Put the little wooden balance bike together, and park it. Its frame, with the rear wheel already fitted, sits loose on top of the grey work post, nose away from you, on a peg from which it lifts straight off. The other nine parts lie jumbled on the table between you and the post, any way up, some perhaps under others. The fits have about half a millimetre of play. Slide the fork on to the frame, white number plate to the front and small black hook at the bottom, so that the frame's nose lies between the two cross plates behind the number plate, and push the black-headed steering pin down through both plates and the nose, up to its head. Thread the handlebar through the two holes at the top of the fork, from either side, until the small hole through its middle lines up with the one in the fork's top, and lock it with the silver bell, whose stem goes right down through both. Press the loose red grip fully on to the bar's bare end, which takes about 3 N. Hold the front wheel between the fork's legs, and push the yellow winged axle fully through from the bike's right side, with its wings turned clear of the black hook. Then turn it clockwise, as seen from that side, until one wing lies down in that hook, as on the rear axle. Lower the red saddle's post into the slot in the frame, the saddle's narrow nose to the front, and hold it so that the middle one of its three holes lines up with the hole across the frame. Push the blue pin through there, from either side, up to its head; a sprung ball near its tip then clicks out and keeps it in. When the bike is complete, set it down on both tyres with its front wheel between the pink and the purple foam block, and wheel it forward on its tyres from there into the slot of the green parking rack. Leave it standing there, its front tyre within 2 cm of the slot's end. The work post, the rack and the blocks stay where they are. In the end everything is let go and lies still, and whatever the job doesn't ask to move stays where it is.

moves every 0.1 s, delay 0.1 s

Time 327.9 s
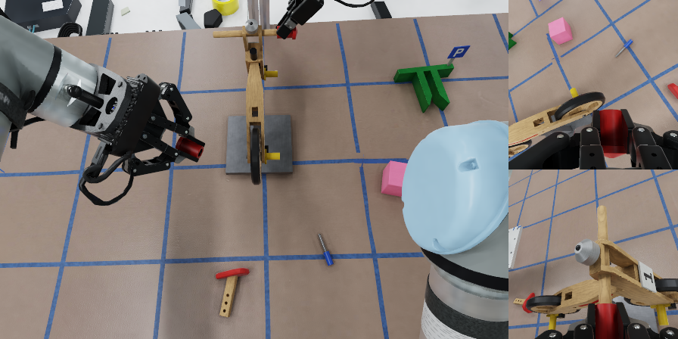C566 R504622375439572467499542591022 L471614309555583502459530414022

L500503542504493499490
L499505567507489498490
L498507590509485496490
L497510608511483495490
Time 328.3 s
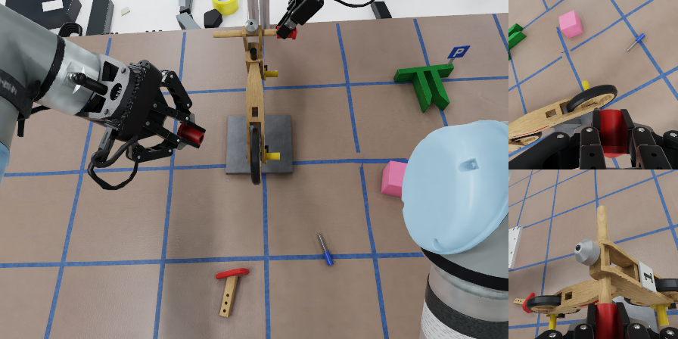C566 R504622375439572467499542591022 L471615320556582510465534413022

L496512619513481493490
L495514622514480492490
L495516620514481491490
L494516611513482490490
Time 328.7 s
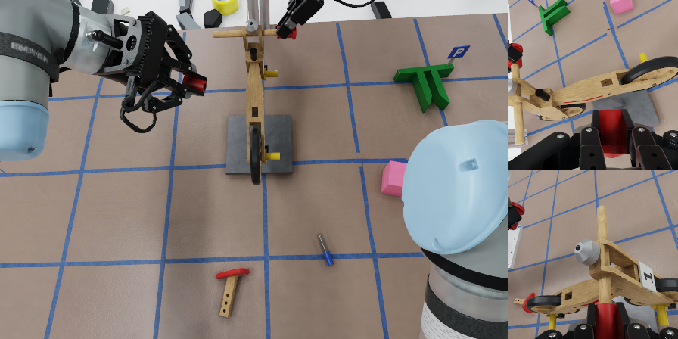C566 R504622375439572467499542591022 L470617348557577527481545413022

L494516597512484490490
L495515579510487491490
L496512558507490493490
L498509537505494495490
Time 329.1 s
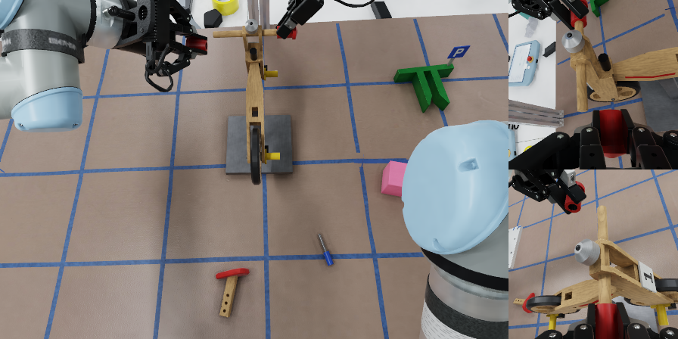C566 R504622375439572467499542591022 L468620371559569542496554416022

L499506521502497497490
L500504511
L501503505
L501503503
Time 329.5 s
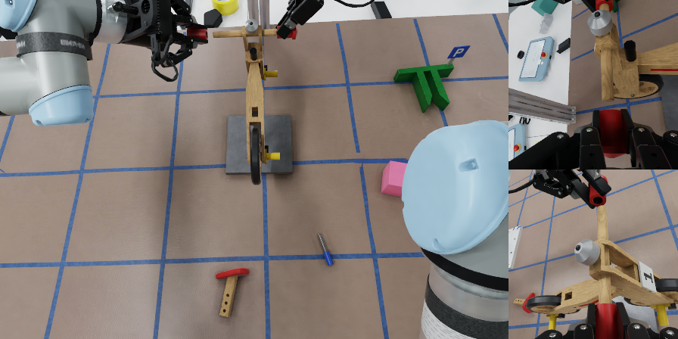C566 R504622375439572467499542591022 L468621375559567545500556417022

L501502502
L501502501
hold
hold
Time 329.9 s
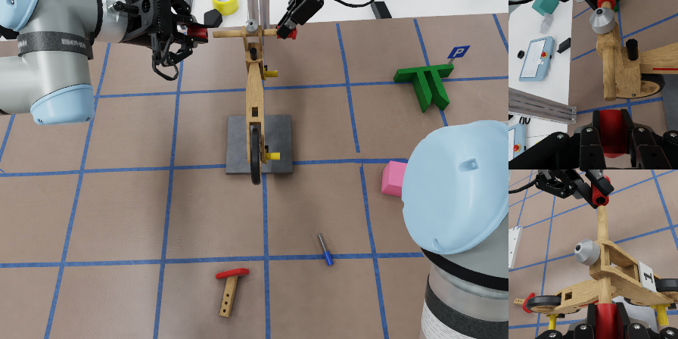C566 R504622375439572467499542591022 L468622376559567545500556417022

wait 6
L500500500
L501501500
L502501500
L503501501
L503501501
L503502501
L503501501
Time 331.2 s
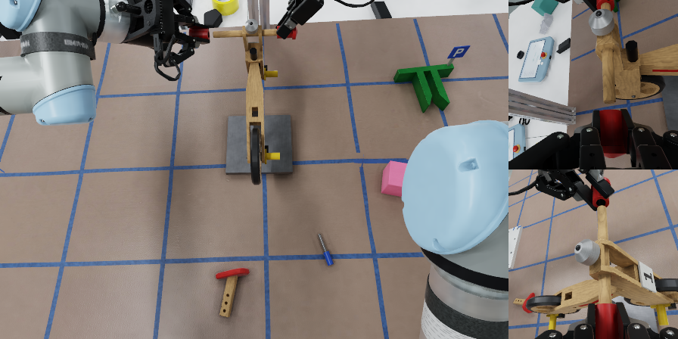C566 R504622375439572467499542591022 L469622376559567545500556417022

L504501501
L504500501
L504500501
L504500501
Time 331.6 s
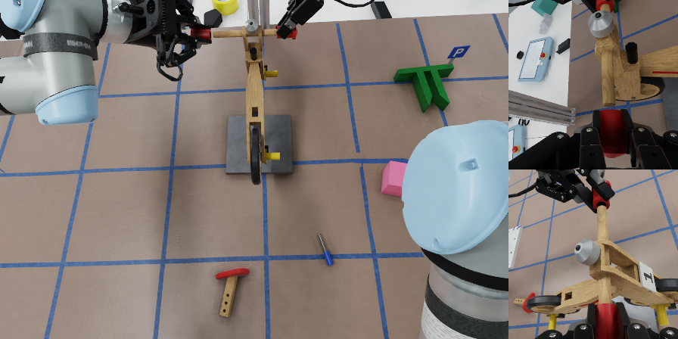C566 R504622375439572467499542591022 L470622376559567545500556417022

L503500501
L504500501
L504500501
L504500501
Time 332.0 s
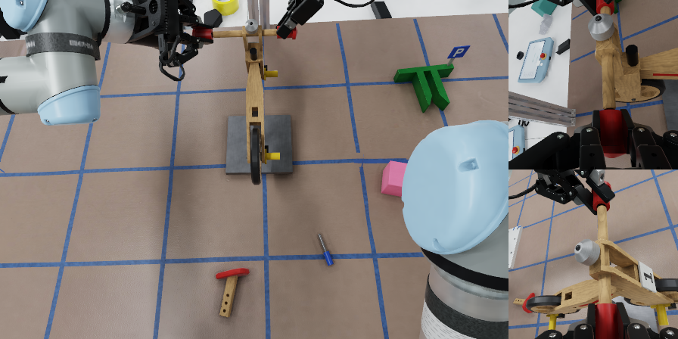C566 R504622375439572467499542591022 L471622376559567545500556417022

L504500501
L504501501
L503501501
L504501501
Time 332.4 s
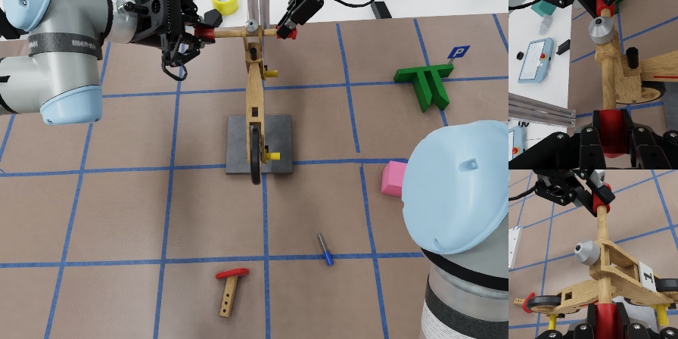C566 R504622375439572467499542591022 L472622376559567545500556417022

L504500501
L504500501
L504500501
L504500501
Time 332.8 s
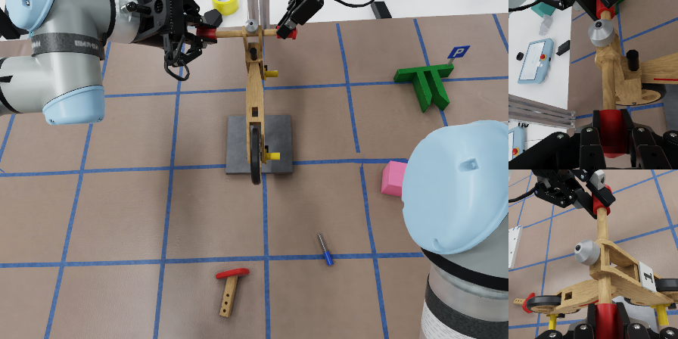C566 R504622375439572467499542591022 L472622376559567545500556417022

L504500501
L503500501
L504500501
L504500501
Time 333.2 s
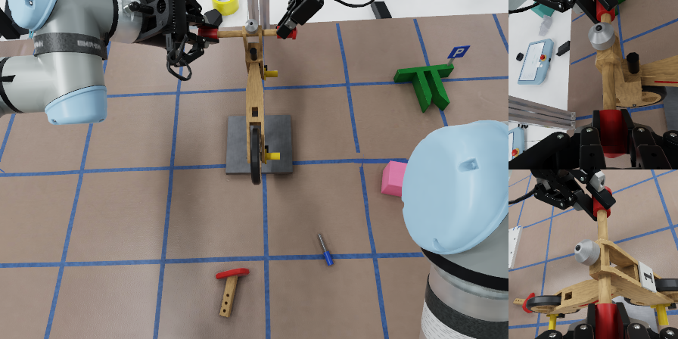C566 R504622375439572467499542591022 L473622376559567545500556417022

L504501500
L504501500
L504501501
L504501501
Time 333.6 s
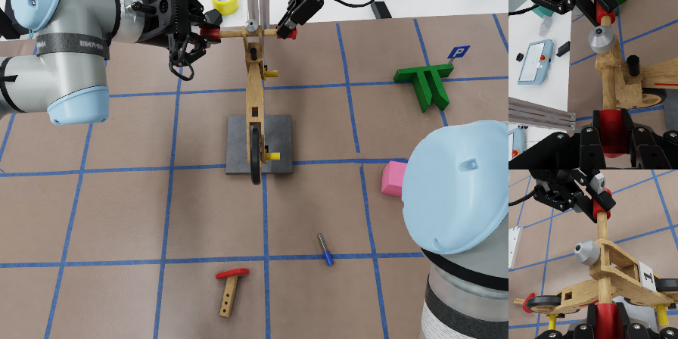C566 R504622375439572467499542591022 L474622376559567545500556417022

L504501501
L504500501
L504500501
L504500501
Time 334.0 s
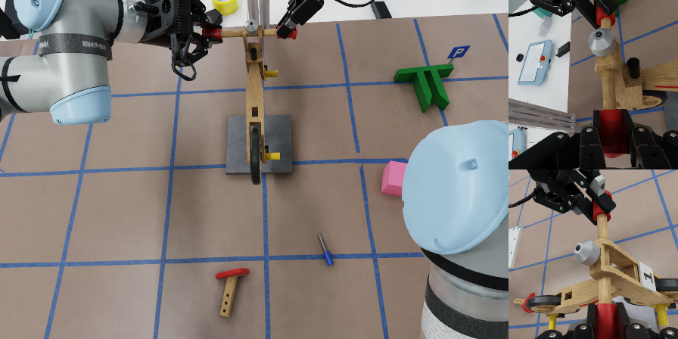C566 R504622375439572467499542591022 L475622376559567545500556417022

L504500501
L504500501
L504500500
L504500500
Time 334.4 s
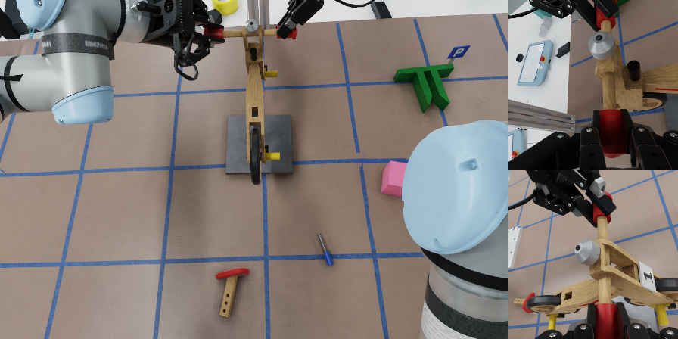C566 R504622375439572467499542591022 L476622376559567545500556417022

L504500500
L504500501
L504500501
L505500501
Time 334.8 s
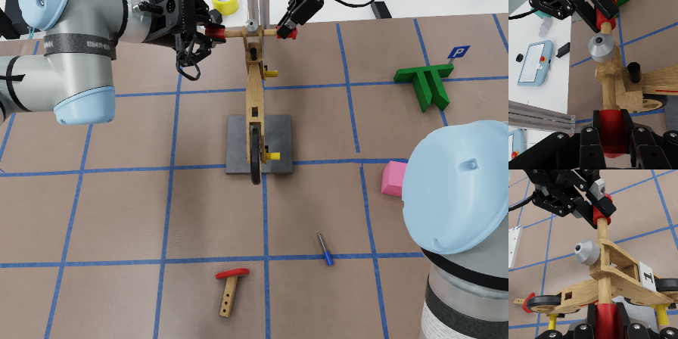C566 R504622375439572467499542591022 L477622376559567545500556417022

L505500501500499500490
L505500501
L505500500
L504500500
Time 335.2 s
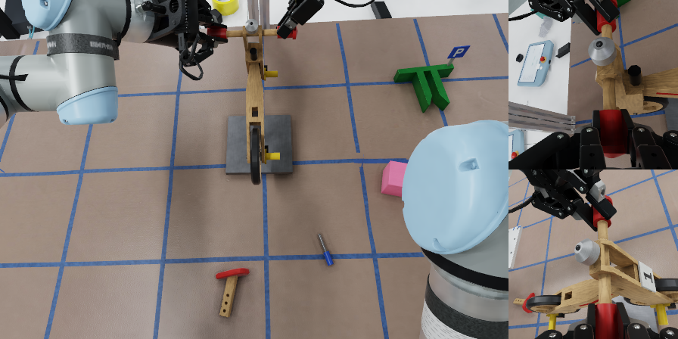C566 R504622375439572467499542591022 L478622376559567545500556417022

L504501500
L504501501
L504501501
L503500500
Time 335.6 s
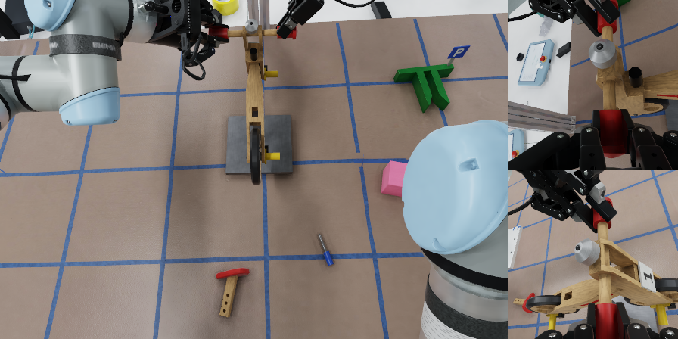C566 R504622375439572467499542591022 L478622376558567546501556417022

L503500500
L500500500
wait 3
R500500500500500501523 L500500500500500500523
R500500500500500501523 L500500500500500500523
R500500500500500501523 L500500500500500500523
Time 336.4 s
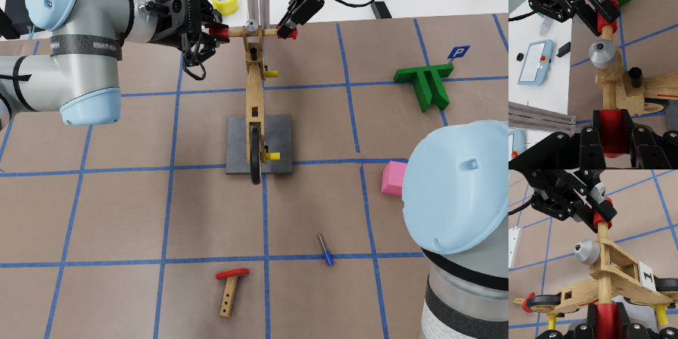C566 R504622375439572467499542591022 L478622376558567546500556417022

R500499500500500500523 L500500500500500500523
R500499500500500500519 L500500500500500500514
hold
R504495502 L497496497
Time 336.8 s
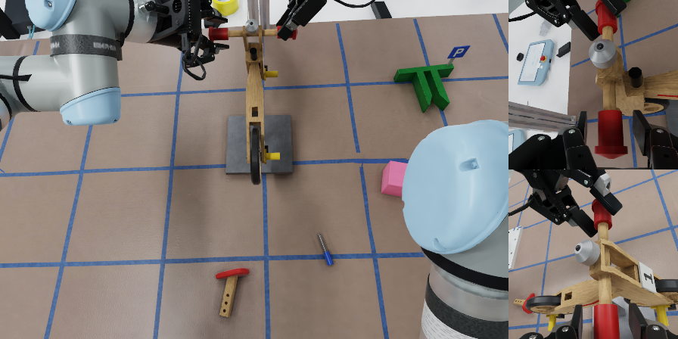C566 R504622375439571466499542591044 L478622376558567546500556417045

R508491504 L493492495
R521477511 L481478485
R533465518 L469465476
R530458508500505494500 L461457478501506504500
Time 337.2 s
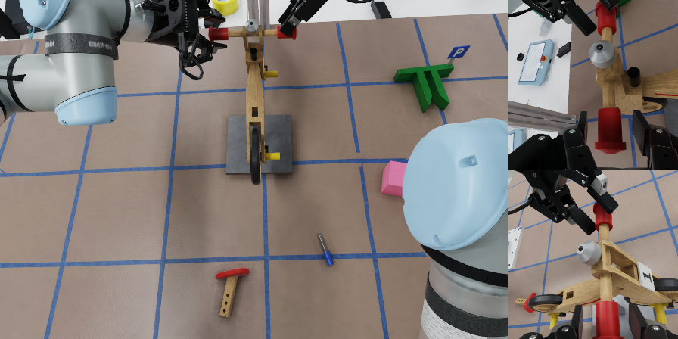C566 R506618377439572467499542591044 L476619374558567545500556417044

R523454496499510488500 L458453482502511509500
R515455479499514483500 L453453488503517513500
R509454468499517479500 L450451493503520516500
R505460467499516481500 L460463495503517513500
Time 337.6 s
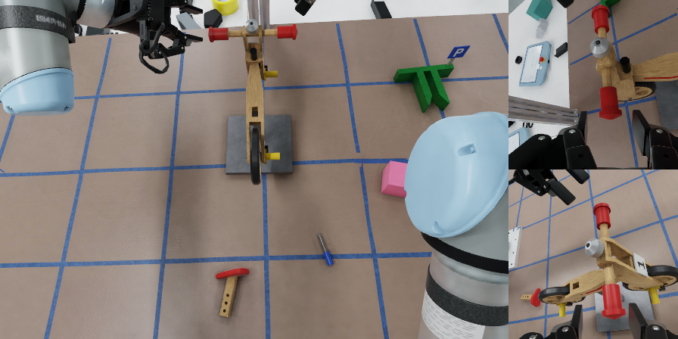C566 R512607375444577471511542590044 L465609370557571541488556418044

R503469470499513484500 L472474497502512509500
R502476474499511487500 L483484498501507505500
R501481478499509490500 L491491499501503502500
R501484481500507491500 L495495500
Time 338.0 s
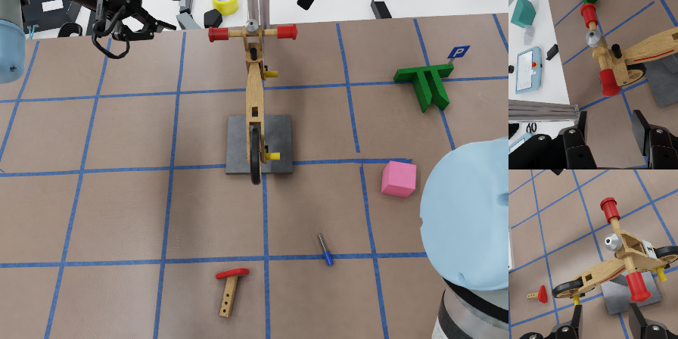C566 R513600368452584476526540588044 L459603369556575536476556421044

R500486483500506492500 L497497500
R500488486500505494500 L499498500
R500489487500505495500
R500491488500504495500
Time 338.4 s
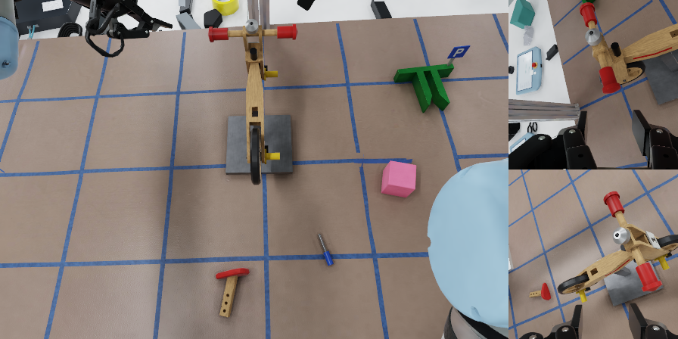C566 R513597364456587478533538586044 L458602369556575536475557421044

R500491489500504495500
R500492490500503496500
R500493491500503496500
R500494492500503497500
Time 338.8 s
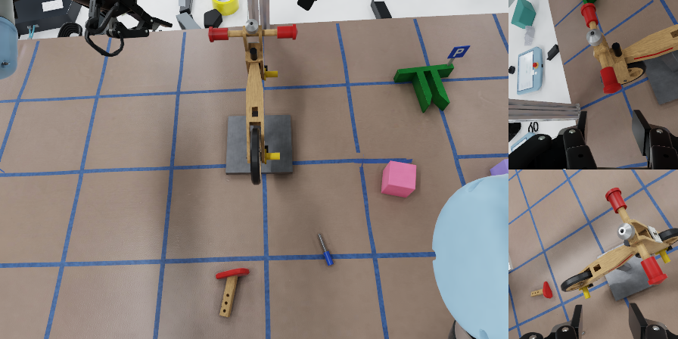C566 R513594362458588479537537585044 L458602369556575537476557421044

R500494492500503497500
R500495493500503497500
R500495493500502497500
R500496494500502497500
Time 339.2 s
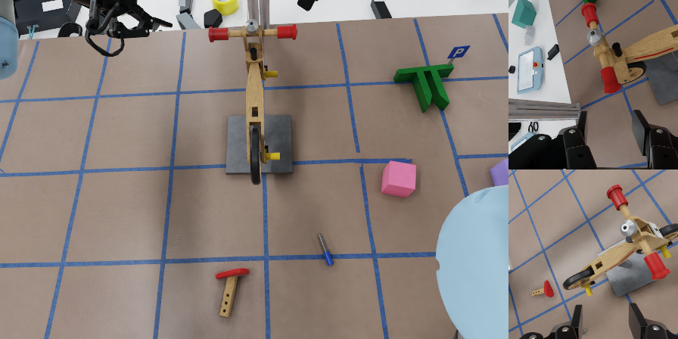C566 R513593360460589480540536584044 L458602369556575537476557421044

R500496495
R500497495
R500497496500501498500
R500497496
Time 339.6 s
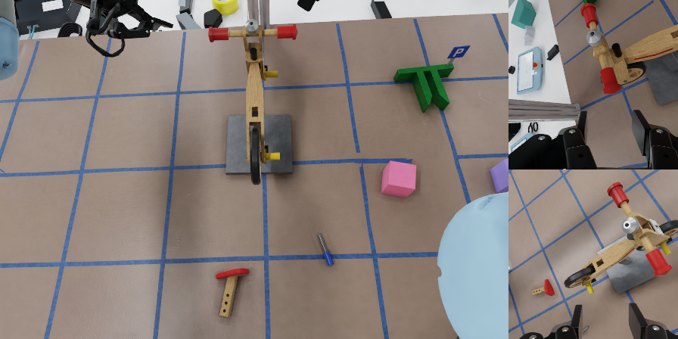C566 R513592359461590481541536584044 L458602369556575537476557421044

R500497496499501498500
R500497496
R500497496500502499500
R500498497
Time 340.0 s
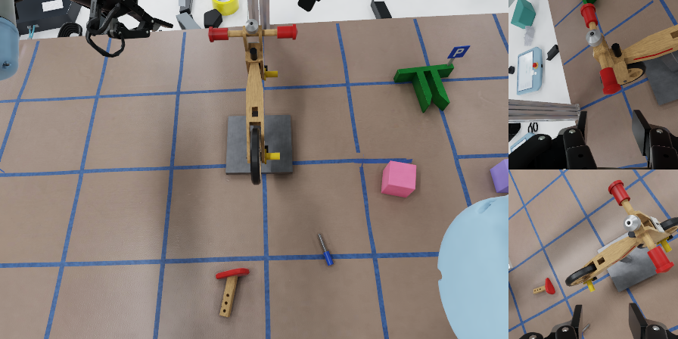C566 R513591358462591480542536583044 L458602369556575536476557421044

R500498497500502499500
R500498497
R500497497
R500497497500501498500
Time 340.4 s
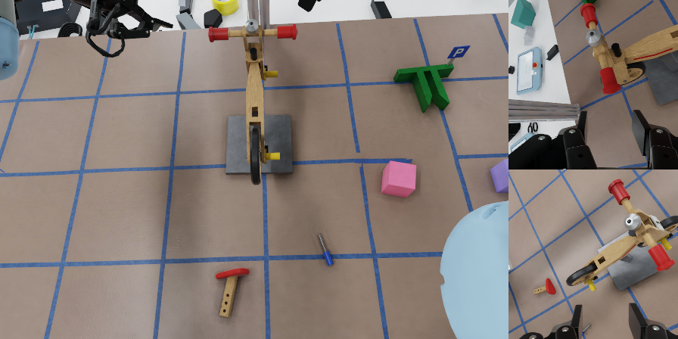C566 R513591357463591481544535583044 L458602369556575536476557421044

R500498497
R500498498
R499498498
R499499499
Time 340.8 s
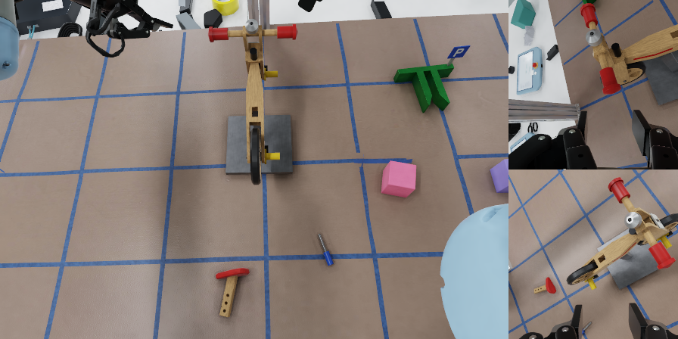C566 R513591357464591481545535583044 L458602369556575536476557421044

hold
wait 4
L501503498500501501500
L505512491500504503500
L510525481501509506500
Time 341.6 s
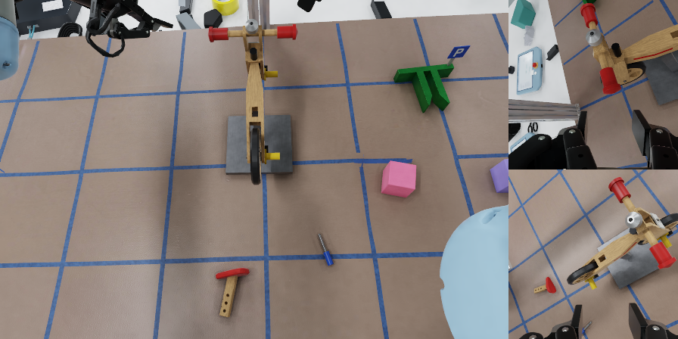C566 R513590356464591481545534582044 L458602369555575536475557421044

L518542467501515509500
L524558451502521512500
L529573436502527514500
L532586420502533517500
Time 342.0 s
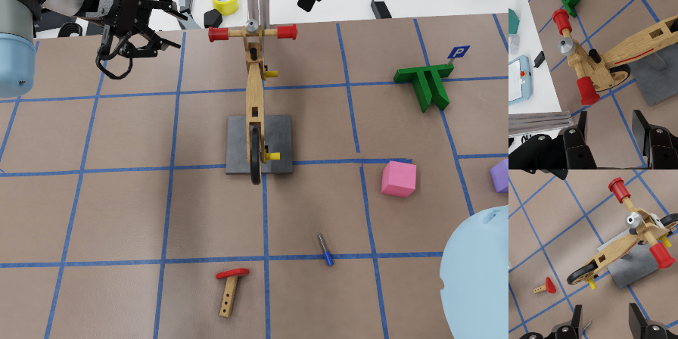C566 R513590356464591481545534583044 L463613361554579530461555426044

L533596406503538518500
L526575423502530514500
L524579413502534514500
L521583403502537514500
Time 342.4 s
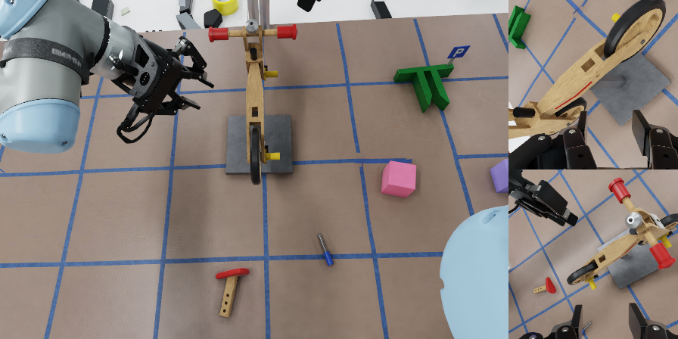C566 R513590356464591481545534583044 L470634341549585517435549442044

L516566420501530511500
L514573407501534512500
L511576397501538512500
L507561416500531509500
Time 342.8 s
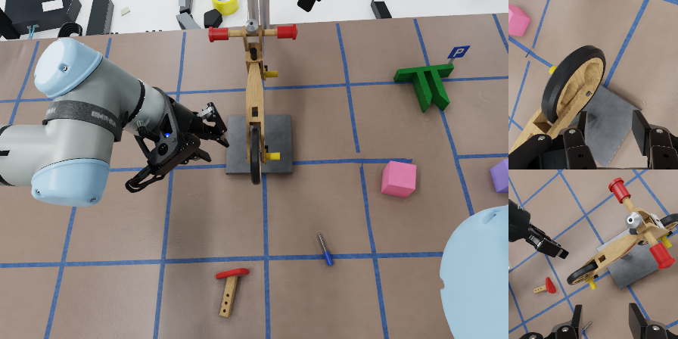C566 R513590356464591481545534583044 L474652320543590505417542463044

L504565405500534509500
L500565400499536509500
L497567392499538509500
L493565391499539508500
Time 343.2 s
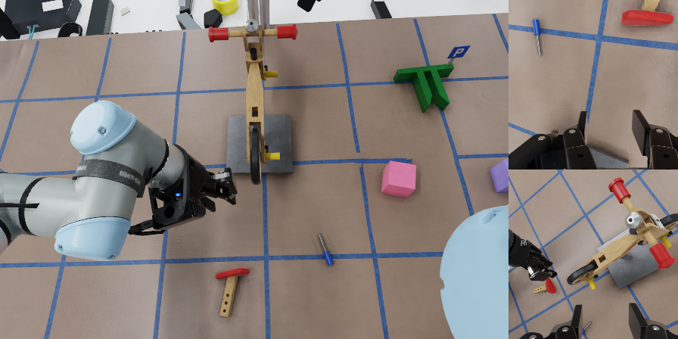C566 R513590356464591481545534583044 L475668297535593493407535489044

L491557399498536507500
L490547415498530505500
L491534436498523504500
L494521458499515502500
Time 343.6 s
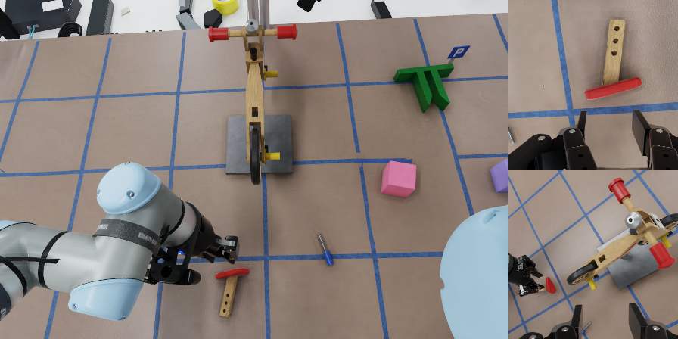C566 R513590356464591481545534583044 L473681274527595483406530516044

L496512475499509501500
L498506487500504500500
L499503493
L500502496
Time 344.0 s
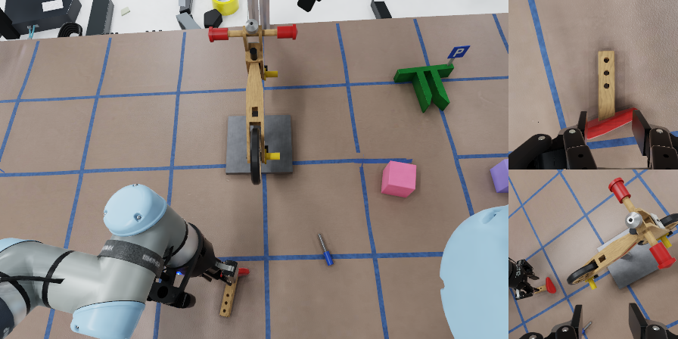C566 R513590356464591481545534583044 L472684269525595481407529522044

L500501497
hold
hold
hold
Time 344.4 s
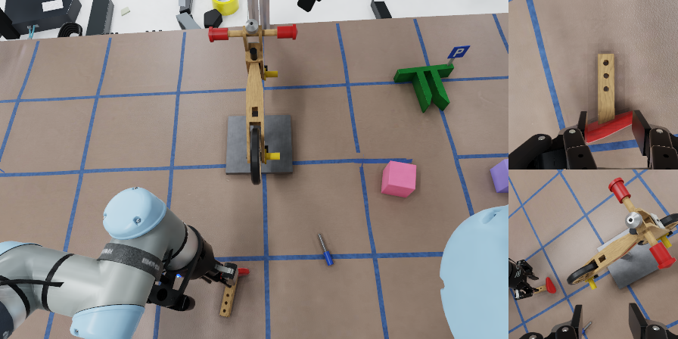C566 R513590356464591481545534583044 L472684268525595481407529522044

hold
hold
hold
L501505500500500500486
L503511499500500501486
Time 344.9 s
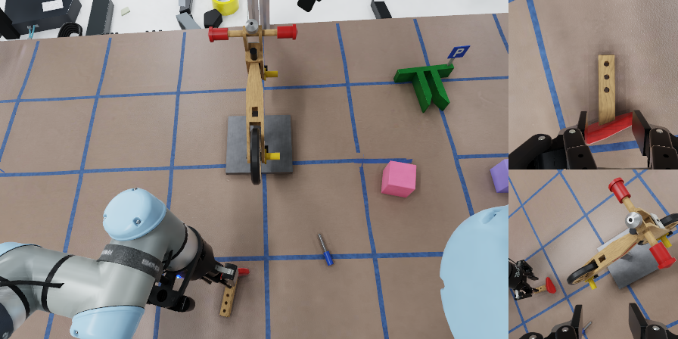C566 R513590356464591481545534583044 L472684268525595481407529522044

L504517498500500501486
L504516497
L504518496
L504520496
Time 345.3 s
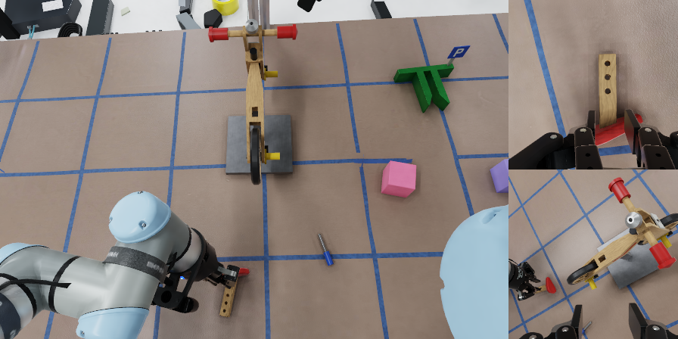C566 R513590356464591481545534583044 L473687268525595481407529522030

L505522495
L504518496
L504519496
L504519496
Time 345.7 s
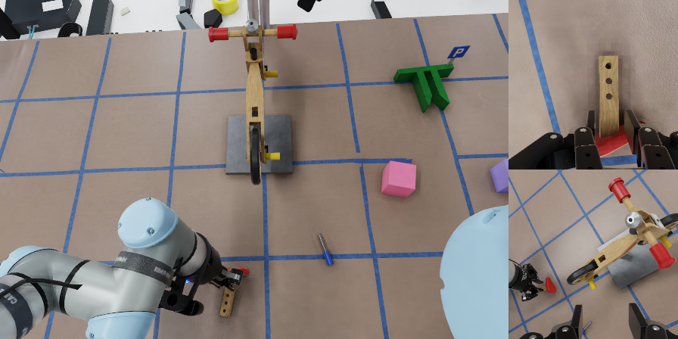C566 R513590356464591481545534583044 L474692267524595481407528522030

L504518496
L504517496
L503514497
L502511498
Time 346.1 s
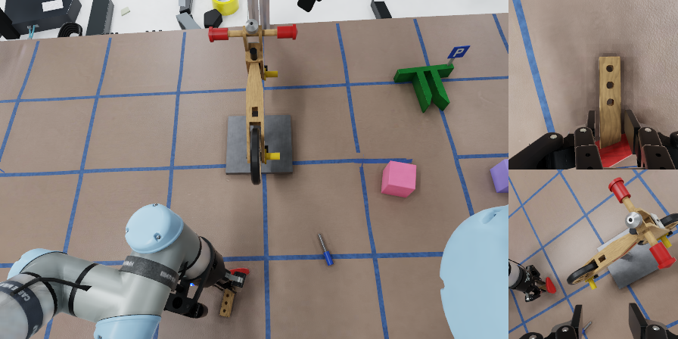C566 R513590356464591481545534583044 L475696266524595481407528522030

L502508498
L501506498
L501505499
L500503499
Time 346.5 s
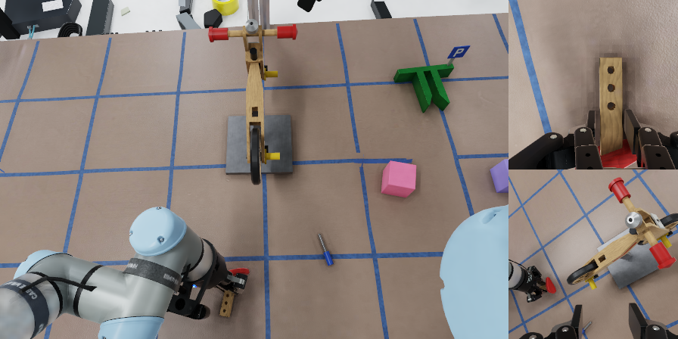C566 R513590356464591481545534583044 L476698266524595481407528522030

L500502499499500500470
L500502499499500500470
L500501500500500500470
hold
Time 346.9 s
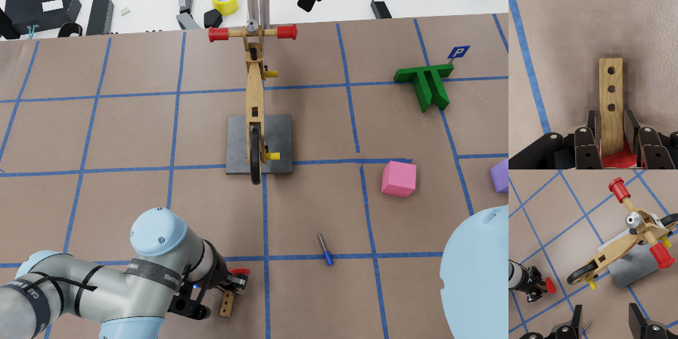C566 R513590356464591481545534583044 L476698265524595481407528522021

L500501500500500500480
L500500500500500500480
L500500500500500500480
L499500500
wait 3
L499493500
L499486500
L500464500
L500442502
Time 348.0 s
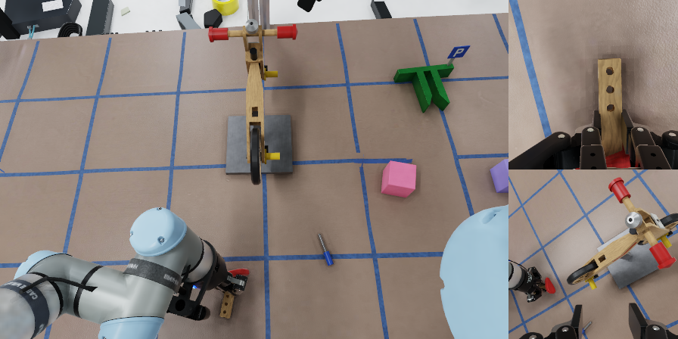C566 R513590356464591481545534583044 L476696265524595480407529522021

L501424502503505495490
L501411501506510489490
L501428501506510490490
L501425500508512486490
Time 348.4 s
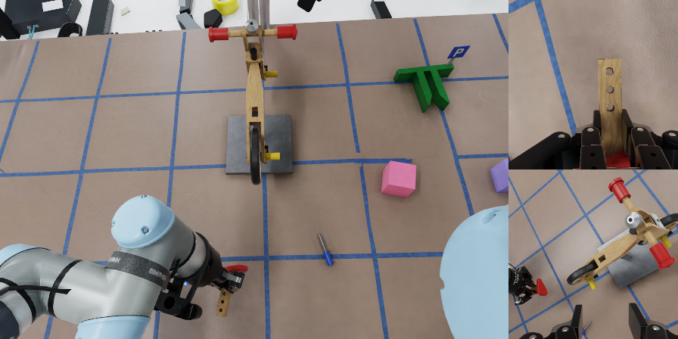C566 R513590356464591481545534583044 L476679265528594481409532527021

L501422500509514485490
L501413500510516482490
L501406500511518480490
L501425500509514485490
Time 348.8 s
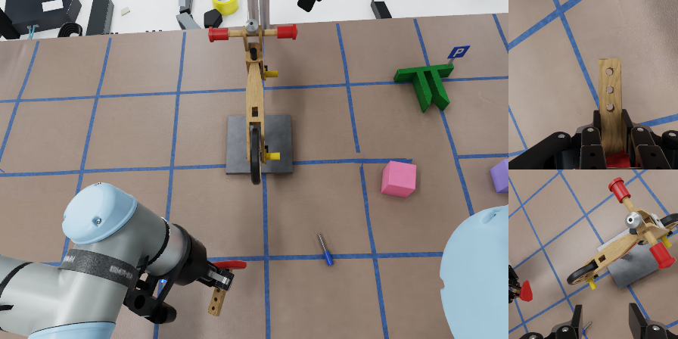C566 R513590356464591481545534583044 L476660265538591483418541540021

L501423500509515484490
L501421500509515484490
L501413500510517482490
L501406500511518480490
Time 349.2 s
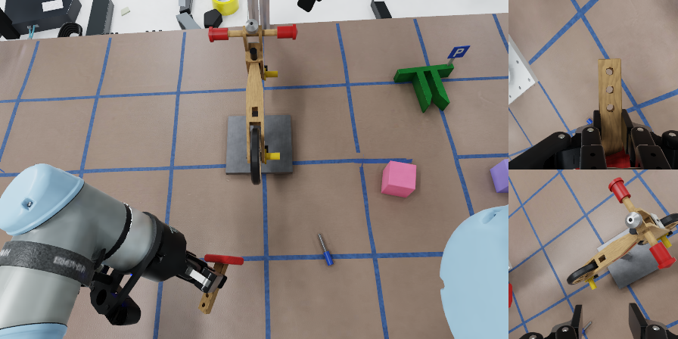C566 R513590356464591481545534583044 L477641265548586484431548553021

L501425499509514484490
L500447499506510489490
L500469499504506494490
L500484500502503497490
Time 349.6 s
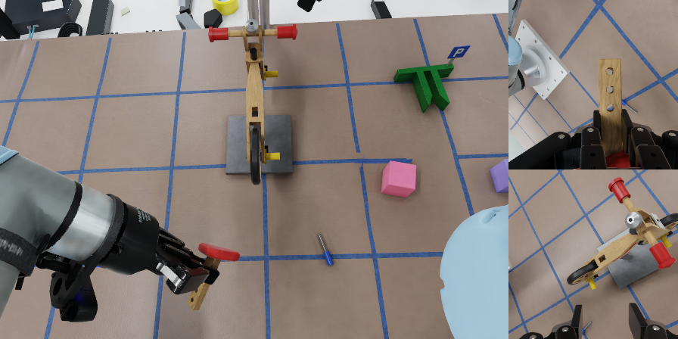C566 R513590356464591481545534583044 L477625265557581484444553564021

L500492500
L500495501
L500497501
hold
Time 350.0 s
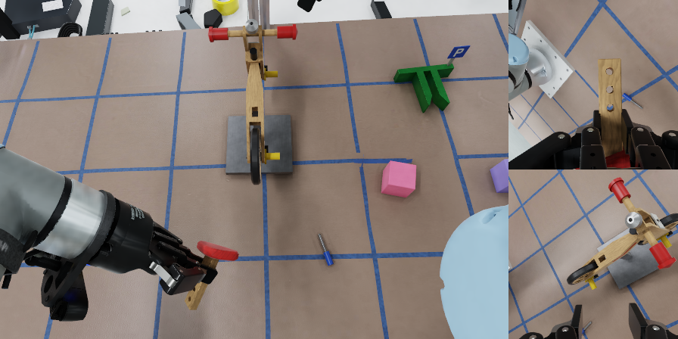C566 R513590356464591481545534583044 L477623265558580484445553565021

hold
hold
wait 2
L501501503501500499490
L505501512503502497490
